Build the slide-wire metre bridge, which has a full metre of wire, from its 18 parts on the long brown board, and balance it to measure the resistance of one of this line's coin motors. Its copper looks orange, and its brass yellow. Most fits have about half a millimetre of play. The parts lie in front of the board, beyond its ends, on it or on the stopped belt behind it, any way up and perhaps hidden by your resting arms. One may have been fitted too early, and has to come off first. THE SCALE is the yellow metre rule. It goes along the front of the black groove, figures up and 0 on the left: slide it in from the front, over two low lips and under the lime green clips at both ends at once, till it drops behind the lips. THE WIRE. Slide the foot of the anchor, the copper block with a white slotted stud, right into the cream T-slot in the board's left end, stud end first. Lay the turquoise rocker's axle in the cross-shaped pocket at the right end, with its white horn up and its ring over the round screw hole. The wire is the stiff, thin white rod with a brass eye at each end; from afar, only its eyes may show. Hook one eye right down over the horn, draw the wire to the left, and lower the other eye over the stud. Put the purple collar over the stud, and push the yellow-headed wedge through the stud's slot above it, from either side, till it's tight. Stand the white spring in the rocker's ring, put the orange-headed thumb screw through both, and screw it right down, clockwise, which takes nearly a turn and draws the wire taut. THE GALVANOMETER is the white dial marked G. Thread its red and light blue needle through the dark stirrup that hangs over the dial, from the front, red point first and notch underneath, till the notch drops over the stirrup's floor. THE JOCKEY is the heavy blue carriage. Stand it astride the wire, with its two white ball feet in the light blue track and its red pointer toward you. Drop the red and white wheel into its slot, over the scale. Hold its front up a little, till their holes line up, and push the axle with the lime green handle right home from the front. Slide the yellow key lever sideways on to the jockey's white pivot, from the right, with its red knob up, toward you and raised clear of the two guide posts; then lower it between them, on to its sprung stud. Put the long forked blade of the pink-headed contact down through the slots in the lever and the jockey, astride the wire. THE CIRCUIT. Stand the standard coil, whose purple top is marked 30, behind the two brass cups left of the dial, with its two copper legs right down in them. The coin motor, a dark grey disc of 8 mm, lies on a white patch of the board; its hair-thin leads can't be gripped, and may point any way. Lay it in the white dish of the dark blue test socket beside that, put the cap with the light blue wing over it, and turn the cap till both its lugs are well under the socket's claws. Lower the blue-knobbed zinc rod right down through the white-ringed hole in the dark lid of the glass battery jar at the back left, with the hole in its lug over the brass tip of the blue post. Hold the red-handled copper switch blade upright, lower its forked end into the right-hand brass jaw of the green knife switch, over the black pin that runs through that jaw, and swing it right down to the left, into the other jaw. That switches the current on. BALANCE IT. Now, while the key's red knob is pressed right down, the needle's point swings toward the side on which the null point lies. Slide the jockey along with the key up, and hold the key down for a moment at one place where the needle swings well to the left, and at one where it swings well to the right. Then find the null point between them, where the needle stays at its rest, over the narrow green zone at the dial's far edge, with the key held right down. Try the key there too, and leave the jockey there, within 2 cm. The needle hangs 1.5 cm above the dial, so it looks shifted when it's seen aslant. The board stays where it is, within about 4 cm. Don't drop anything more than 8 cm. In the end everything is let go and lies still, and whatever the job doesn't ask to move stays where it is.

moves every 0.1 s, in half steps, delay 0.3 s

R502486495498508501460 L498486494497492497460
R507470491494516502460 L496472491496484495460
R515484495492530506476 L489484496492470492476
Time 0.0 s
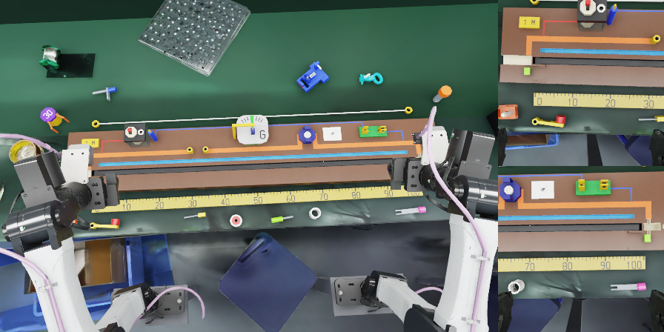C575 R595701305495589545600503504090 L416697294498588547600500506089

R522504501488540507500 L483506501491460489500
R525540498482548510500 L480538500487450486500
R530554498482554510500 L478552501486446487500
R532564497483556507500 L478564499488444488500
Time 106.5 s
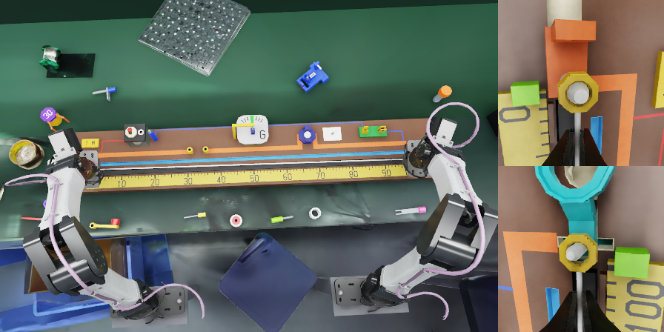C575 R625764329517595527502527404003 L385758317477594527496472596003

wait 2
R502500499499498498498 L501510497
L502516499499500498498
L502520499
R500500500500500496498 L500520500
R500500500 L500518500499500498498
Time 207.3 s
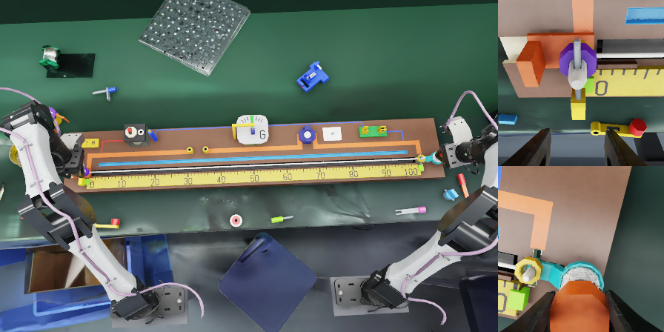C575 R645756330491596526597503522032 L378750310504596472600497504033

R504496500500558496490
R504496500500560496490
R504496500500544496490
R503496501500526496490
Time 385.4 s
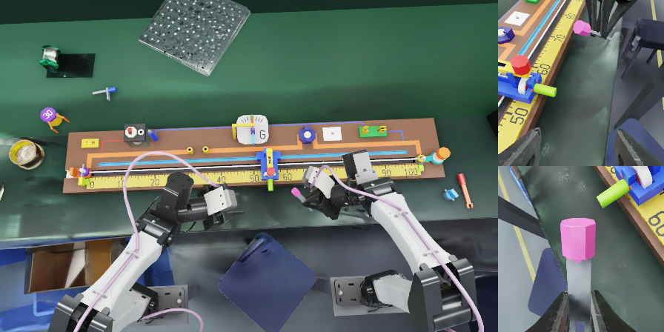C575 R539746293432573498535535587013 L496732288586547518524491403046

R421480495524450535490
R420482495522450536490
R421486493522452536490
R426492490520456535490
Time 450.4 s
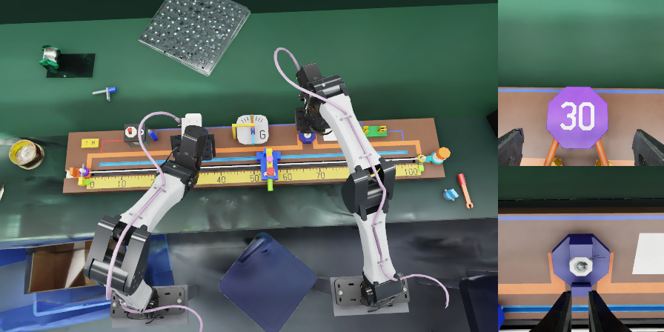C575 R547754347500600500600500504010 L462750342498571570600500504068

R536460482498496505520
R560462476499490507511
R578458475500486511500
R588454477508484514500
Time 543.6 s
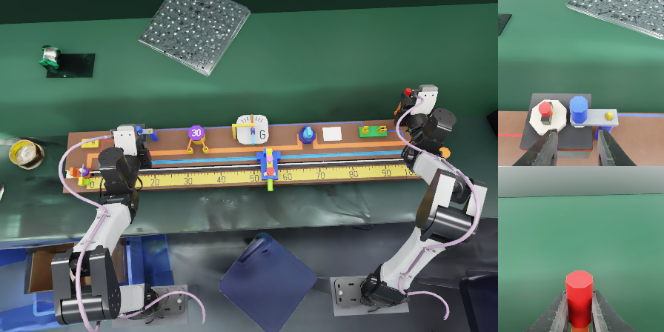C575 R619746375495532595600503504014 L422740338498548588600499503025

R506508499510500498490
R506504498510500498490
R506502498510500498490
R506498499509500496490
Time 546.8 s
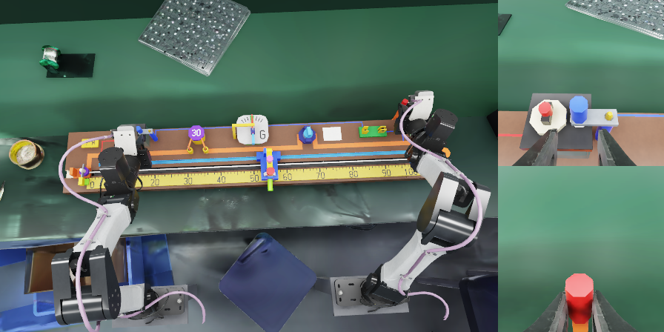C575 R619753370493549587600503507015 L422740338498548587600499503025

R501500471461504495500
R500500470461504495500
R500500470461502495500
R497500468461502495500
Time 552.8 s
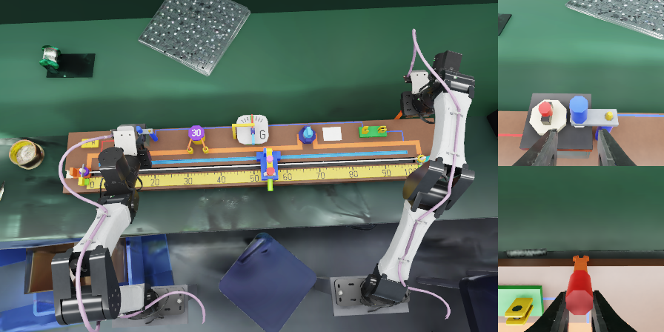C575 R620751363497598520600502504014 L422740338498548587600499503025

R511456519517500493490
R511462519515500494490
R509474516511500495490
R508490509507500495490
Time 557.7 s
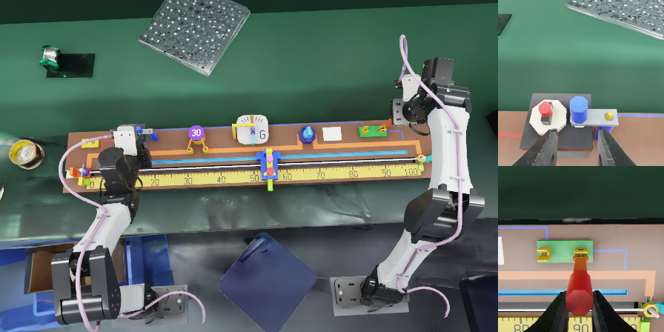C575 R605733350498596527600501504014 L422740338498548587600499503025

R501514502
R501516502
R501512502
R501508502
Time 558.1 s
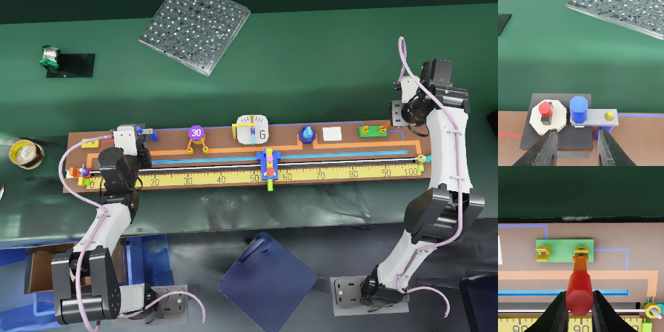C575 R605735350498596526600501504014 L422740338498548587600499503025

hold
hold
hold
R500506500
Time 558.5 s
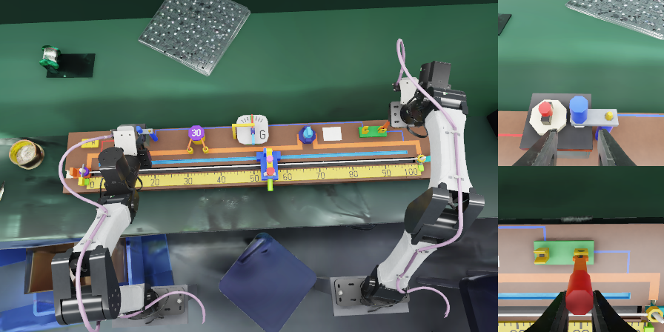C575 R605737350498596527600501504014 L422740338498548587600499503025

R502512499
R502514499
R501514502
R501514502
R502514499
R502510499
R502504499
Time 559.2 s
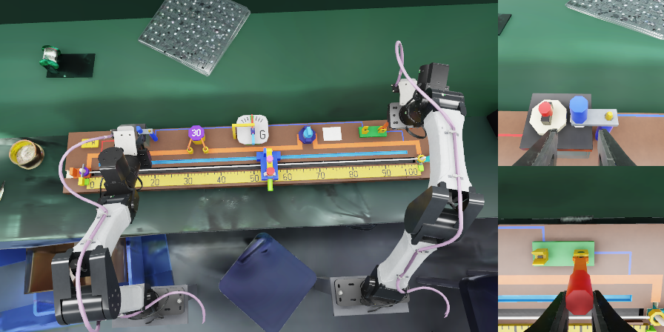C575 R605739350498596527600501504014 L422740338498548587600499503025

hold
hold
R500500500499500498514
R497496499500500496512
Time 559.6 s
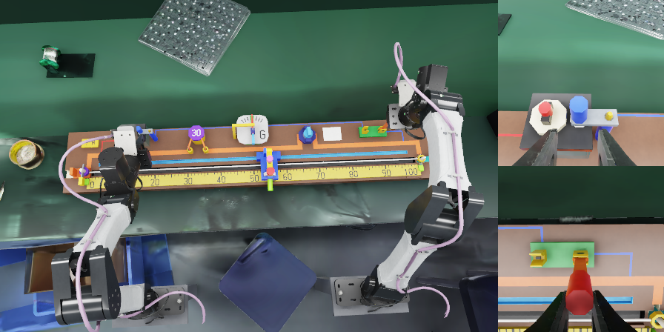C575 R605740350498596527600501504014 L422740338498548587600499503025

R496496500501500487510
R492496501501500478500
R483498501503502466500
R481500502501502458500
R478502501503504451500
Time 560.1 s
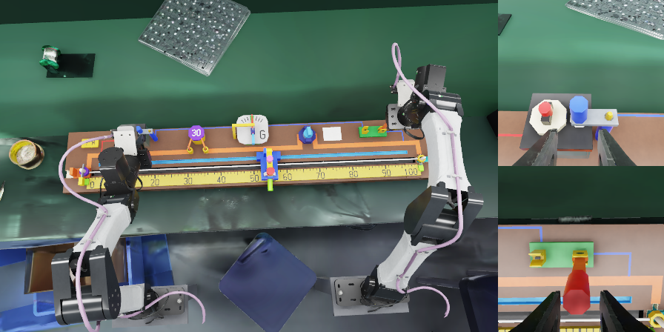C575 R604740350501596527600498504025 L422740338498548587600499503025

R484502503505506446500
R487506501506508443500
R490504502508508442500
R490504502510510441500
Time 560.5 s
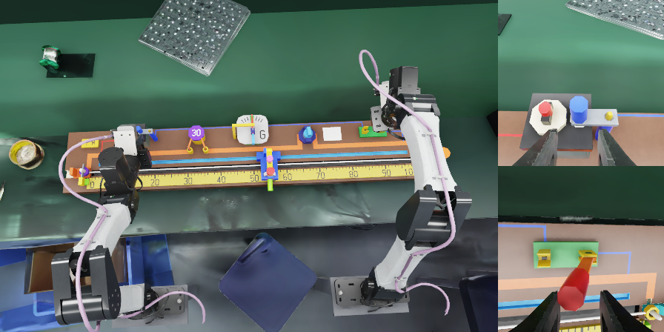C575 R598740350518594527598479507025 L422740338498548587600499503025

R490506502509510440500
R492514501507510440500
R494526502503510442500
R497544499499510442500
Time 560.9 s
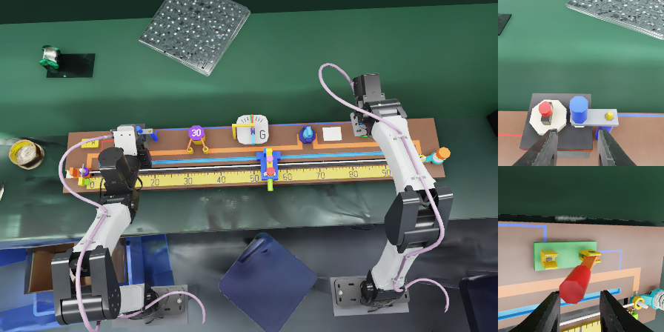C575 R592741349541586530589455507025 L422740338498548587600499503025

R497552497497510442500
R496548495500508444500
R496542495500508445500
R498536496501506458500
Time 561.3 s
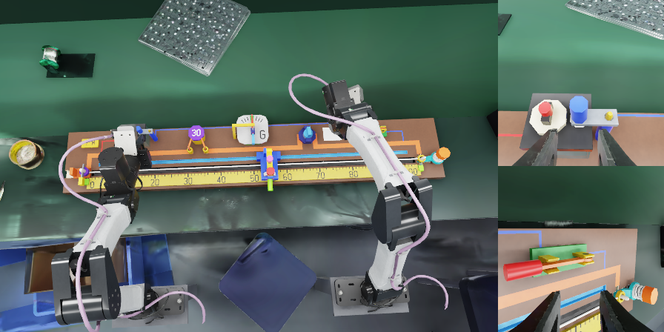C575 R588742350561572533575434504025 L422740338498548587600499503025

R499534498501506471500
R500530500500506480500
R498530501498504486500
R496536502497504488500
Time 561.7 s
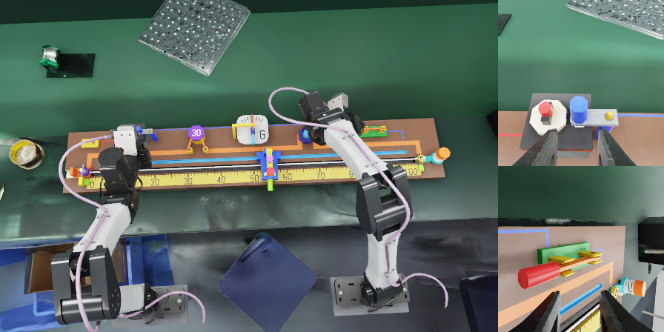C575 R584748349574559532561421503025 L422740338498548587600499503025

R496540500495502489500
R497540499495502489500
R497540499495502489500
R498538501495502489500
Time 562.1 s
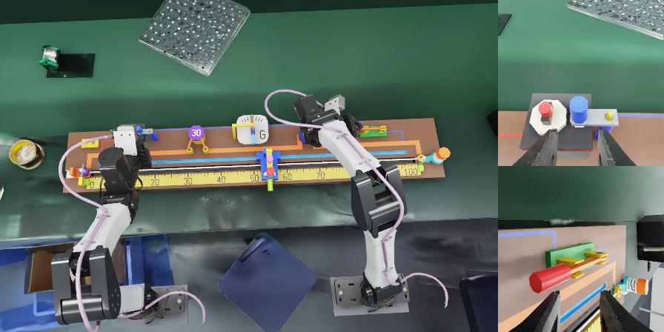C575 R583751349576556532559419500025 L422740338498548587600499503025

R501534502496500491500
R501532502498500490500
R503532501498500490500
R504536498495500489500
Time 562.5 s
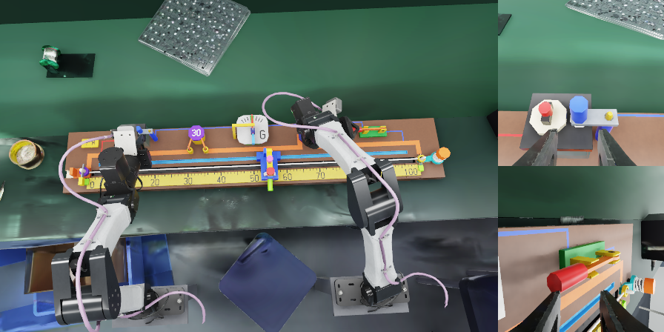C575 R582755349577556531559419501025 L422740338498548587600499503025

R505540496493500490500
R506538493493502488500
R508534492493502488500
R508530492493500488500
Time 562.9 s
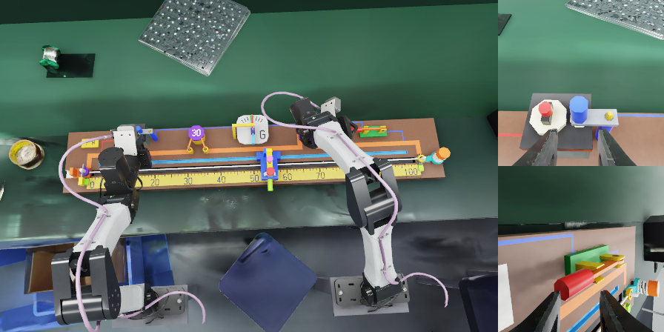C575 R581756350576556533560420499025 L422740338498548587600499503025

R508526492493500488500
R508524492493500488500
R508524492491500489500
R506522493492500491500
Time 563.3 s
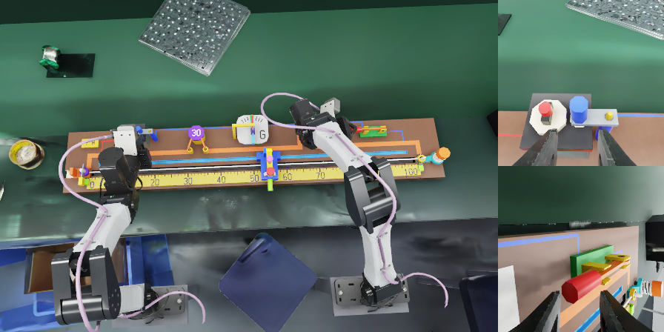C575 R581757350576556533560420499025 L422740338498548587600499503025

R504514494495500493500
hold
hold
hold
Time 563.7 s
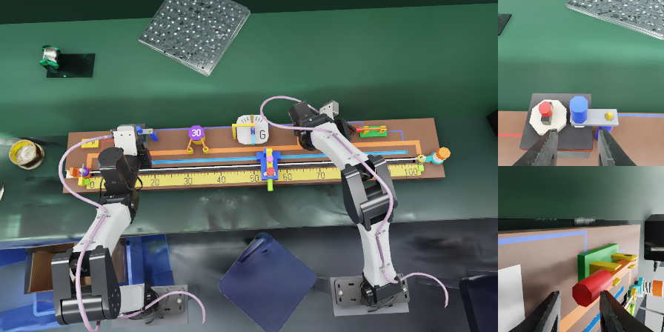C575 R582760349578554531556417501025 L422740338498548587600499503025

R500500500500500500508
R500500500500500500508
R500498500500500500505
R497498499
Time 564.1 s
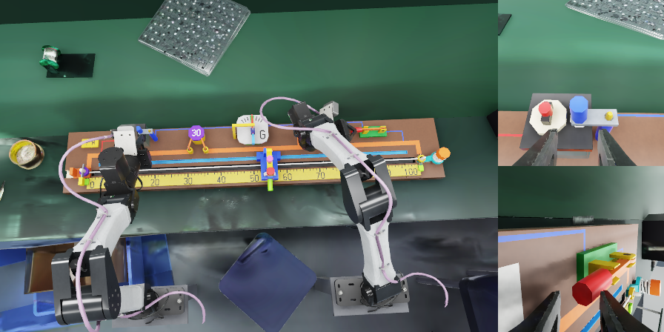C575 R582760349579553531555417501027 L422740338498548587600499503025

R493490494
R486482488
R470468487
R458454488
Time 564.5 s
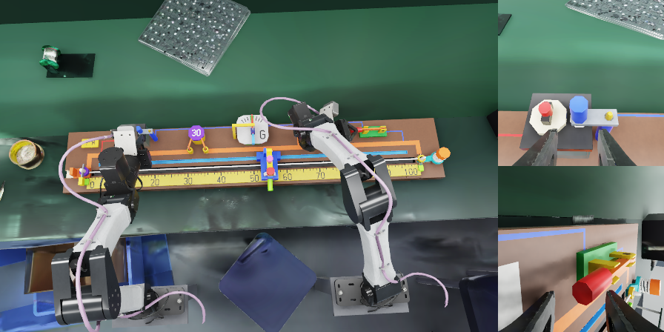C575 R582760349579553531555417502033 L422740338498548587600499503025

R467456495
R484472494
R503490492
R507494495
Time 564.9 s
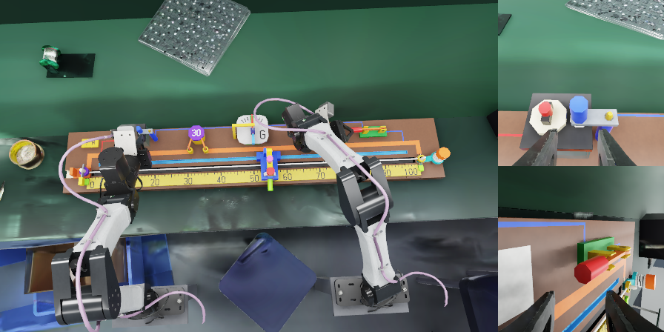C575 R577756348579553532555417502033 L422740338498548587600499503025

R506494499
R507494501
R503494503
R501494502
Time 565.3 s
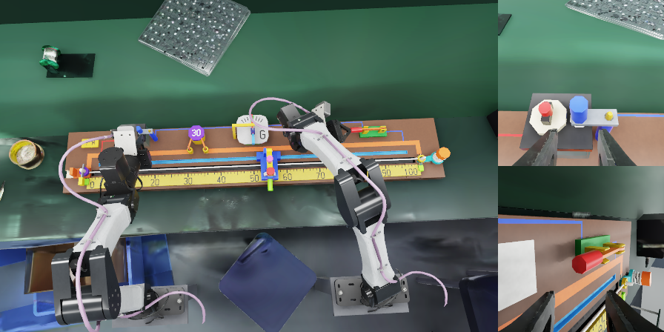C575 R575755347579553532555416502033 L422740338498548587600499503025

R501496502
hold
hold
hold
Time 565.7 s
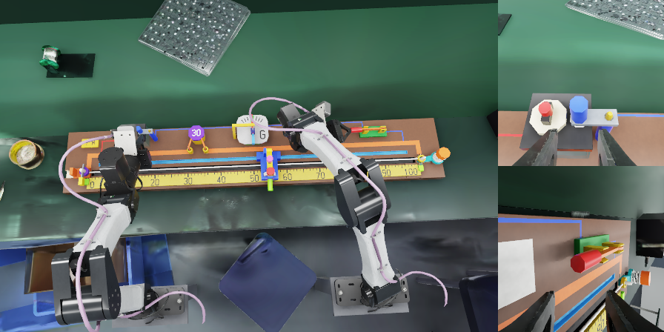C575 R575754347579553531555416502033 L422740338498548587600499503025

R501460493502500506537
R499422483502502510537
R477394471506502524520
R454374463510502537500
R433396455510500548500
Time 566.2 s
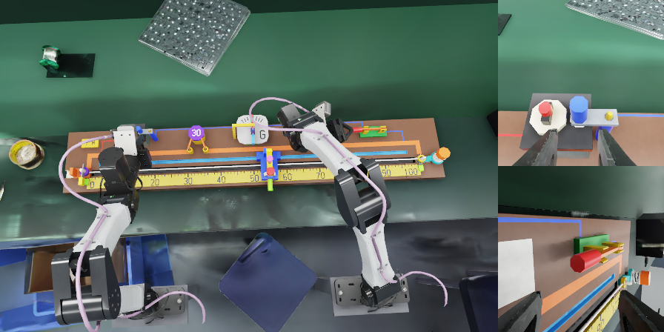C575 R575754346579553531555416503060 L422740338498548587600499503025

R416430447507498551500
R429470452500498541500
R429490452497498543500
R427494451497500545500
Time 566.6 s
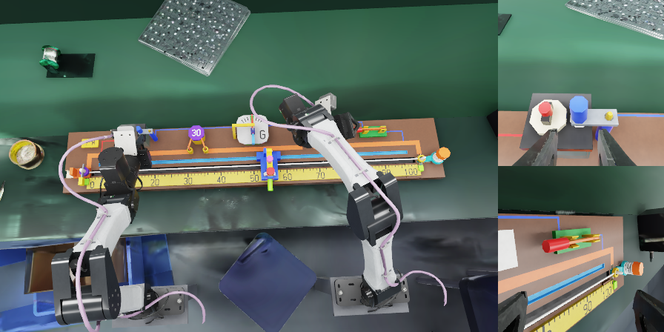C575 R571737343570563534567426497070 L422740338498548587600499503025

R438490457500500539500
R428486450501498543500
R424492446498498546500
R436498453498498540500
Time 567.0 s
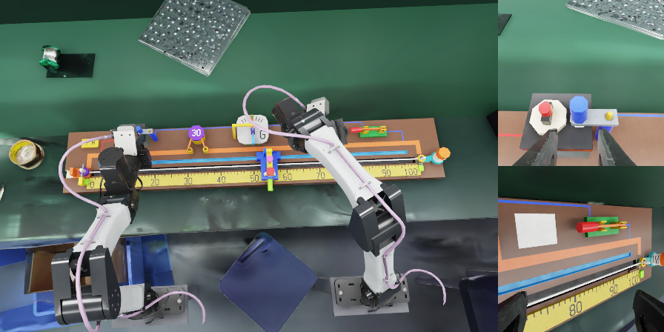C575 R561735337557575534580440497070 L422740338498548587600499503025

R426498454499496544500
R418498451498496546500
R427496457499496542500
R420492456497496545500
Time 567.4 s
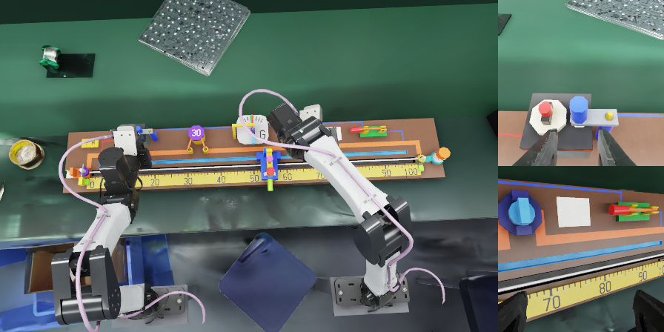C575 R552734331543584534589455498070 L422740338498548587600499503025

R415494454497496549500
R425496458497496543500
R425498456497494543500
R429498461496494541500
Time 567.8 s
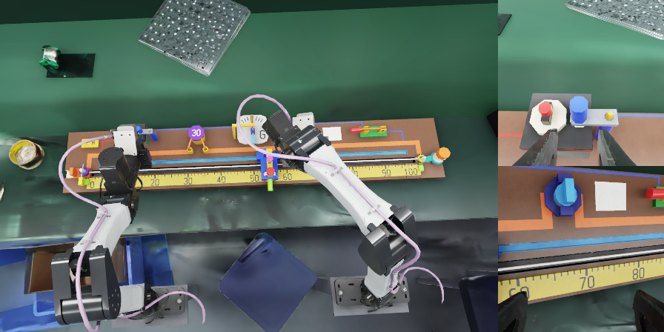C575 R543734324527591532596471499070 L422740338498548587600499503025

R433500461495494539500
R441496469497494534500
R455504480500496526500
R466510486502496519500
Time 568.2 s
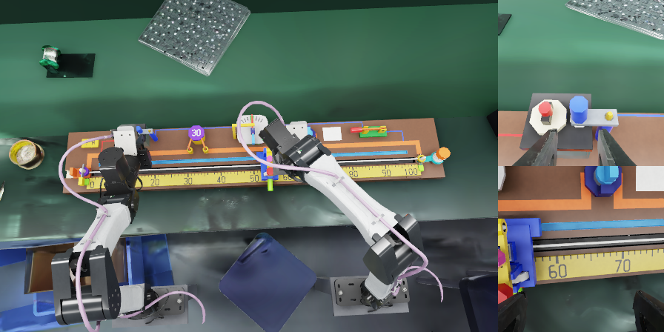C575 R534736318512595529599487501070 L422740338498548587600499503025

R475514491502496514500
R477512492503496512500
R478508494503496512500
R478508494503494512500
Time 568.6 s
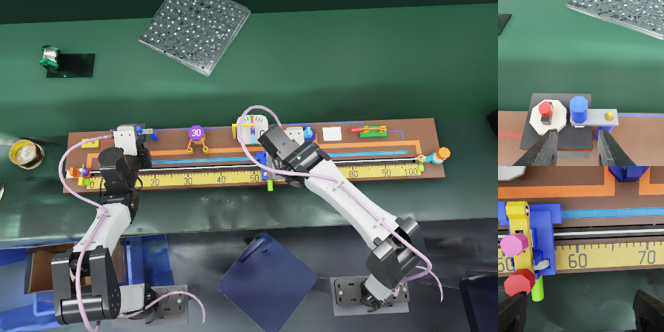C575 R531738315505596527600495501070 L422740338498548587600499503025

R479508496503494512500
R479506496503494512500
R481500495505494511500
R481496497504494509500
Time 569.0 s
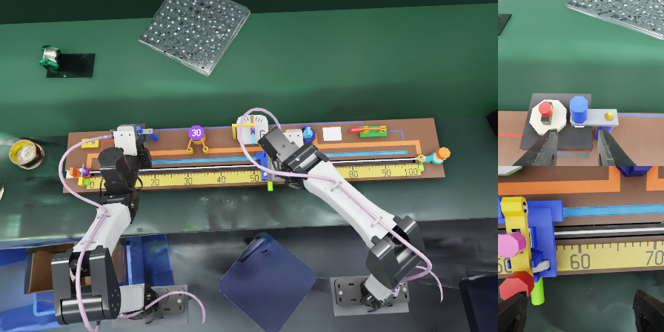C575 R530741315503596526600496501070 L422740338498548587600499503025

R483492496504494509500
R483490496504494509500
R483490496504494509500
R482490495504494509500
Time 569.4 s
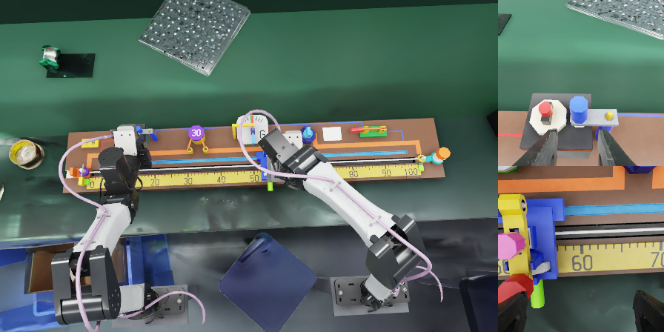C575 R530743315503596526600497501070 L422740338498548587600499503025

R485490496503496507500
R488492497502496506500
R493498499
hold
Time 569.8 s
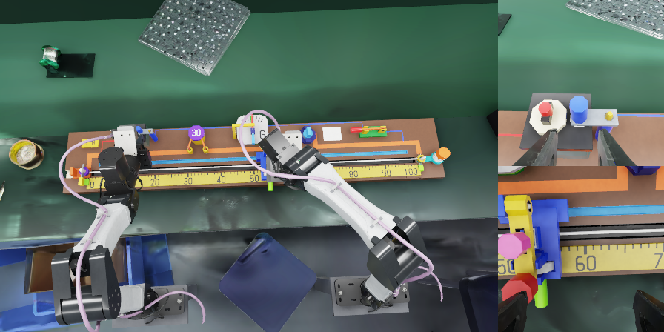C575 R529742315500596528600499501070 L422740338498548587600499503025

hold
hold
hold
R501514497
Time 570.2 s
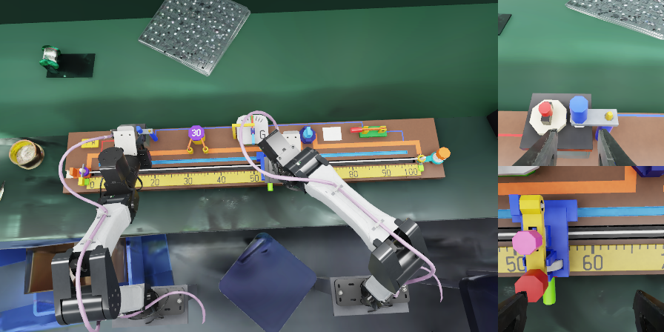C575 R527741315498596528600502503070 L422740338498548587600499503025

R499524498
R498530496499498498500
R496526502
R495522504
R496522506
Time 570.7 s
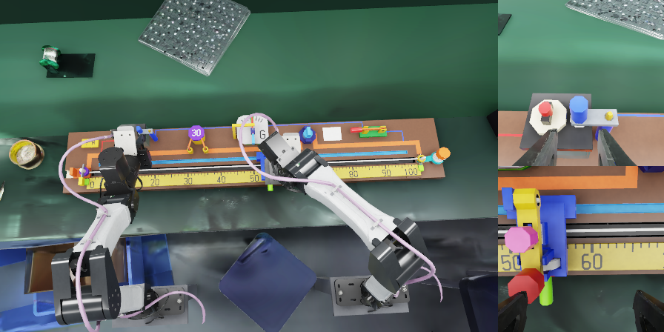C575 R528744314498596528600501503070 L422740338498548587600499503025

R498524505
R499526503
R499530503
R499526503
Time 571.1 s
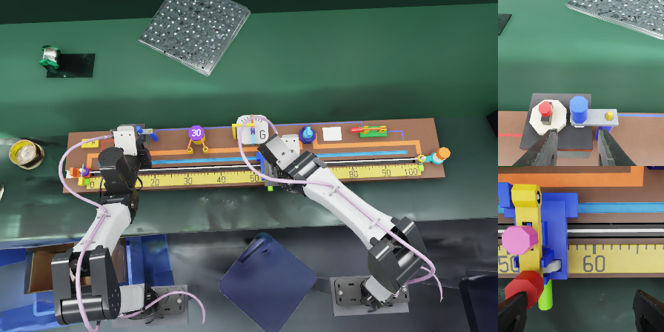C575 R527746314498596528600501504070 L422740338498548587600499503025

R499522503
R499518503
R501518502
R501518502
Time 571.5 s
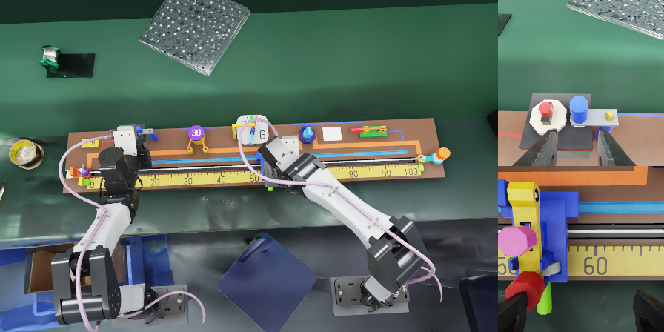C575 R527748314497596529600502504070 L422740338498548587600499503025

R501518502
R503518501
R503518501
R503516501
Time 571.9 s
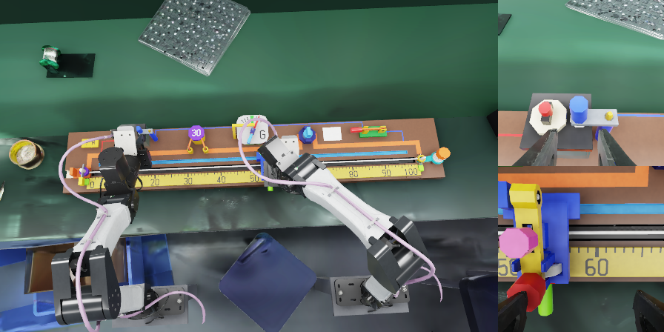C575 R527748314497596529600502504070 L422740338498548587600499503025

R503510501
R503510501
R503510501
R503508501
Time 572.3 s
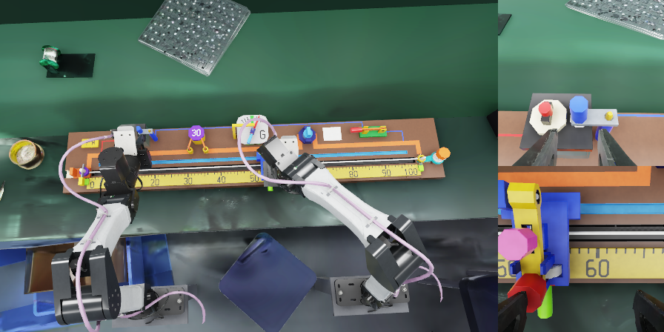C575 R527749314497596529600502504070 L422740338498548587600499503025

R503508501
R503508501
R503508501
R503508501
R503508501
R503508501
R507492495
R509474492
R505458496
R498442501
R471446519
R448460531
R455476526
R465504520
R478524514
